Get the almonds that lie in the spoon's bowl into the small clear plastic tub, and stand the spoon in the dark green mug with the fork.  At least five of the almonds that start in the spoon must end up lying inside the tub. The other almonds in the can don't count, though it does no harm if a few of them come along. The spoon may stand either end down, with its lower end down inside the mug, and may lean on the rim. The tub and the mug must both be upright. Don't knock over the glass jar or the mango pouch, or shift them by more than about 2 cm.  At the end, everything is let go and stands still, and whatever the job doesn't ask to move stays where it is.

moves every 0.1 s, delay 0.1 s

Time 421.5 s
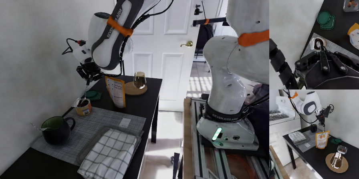C533 R433588405457588521590541513003e545467356

R502504505497496501497
R502505505496496500497
R503505505496496500497
R503506504496496499497
R504507504496496499497
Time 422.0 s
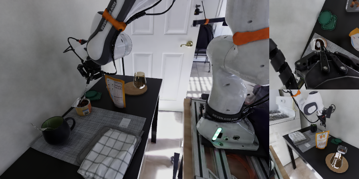C533 R433587408455588517589543514003e545467359

R503509502497497499497
R501511501498498499497
R499512499
R498514499
R497515500
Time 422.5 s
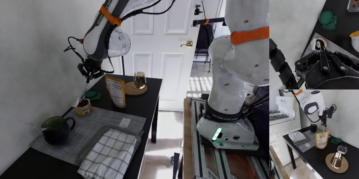C533 R432587409455588514589543515003e545467361

R497517502
R497518503
R496518503
R496518503
R496517502
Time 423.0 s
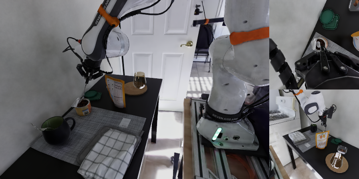C533 R431587408455588513589543515003e544468361

R496517502
R496517502
R496516502
R497516502
R497516502
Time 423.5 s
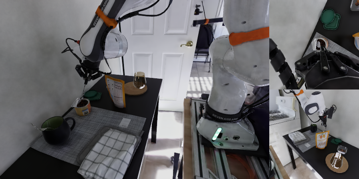C533 R429588408455588513589543515003e543468361

R498516501
R499516502
R499515502
R500515502
R500515502
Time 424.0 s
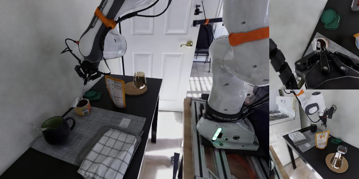C533 R429589408455588513589543515003e542469361

R500515502
R500513502
R500510502
R500505502
hold
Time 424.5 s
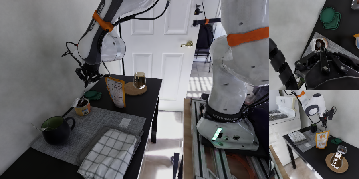C533 R429592408456589512590542515003e540470361

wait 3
R500498500
R500497500
R500497500
R500496500
R499497500
R498497500
R498498499
R498499499
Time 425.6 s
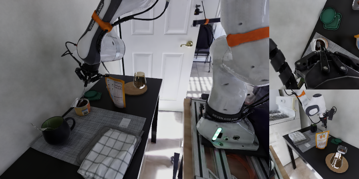C533 R428592409456589513589542516003e539470361

R498500499
R498500499
R497501499
R497501499
R497501499
R498501499
R498501499
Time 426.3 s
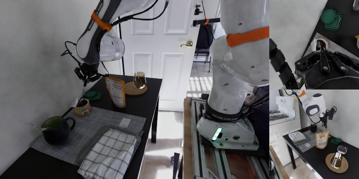C533 R427592409455589513589543516003e539470361

R499501499
R499501498
R499501498
R499501498
hold
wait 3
